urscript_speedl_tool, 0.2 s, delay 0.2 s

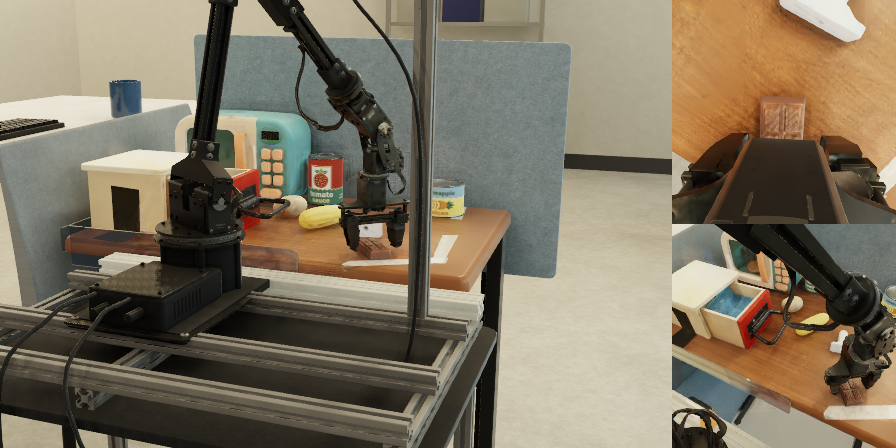R 53 295 1067, -1 100 0, 94 1 33, 49. Camera 311, 0 24 97, 100 0 0

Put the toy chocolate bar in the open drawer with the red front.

speedl(in_tool([0.003, 0.010, -0.005, -0.04, 0.02, 0.00]), a=5)
rq_move(255)
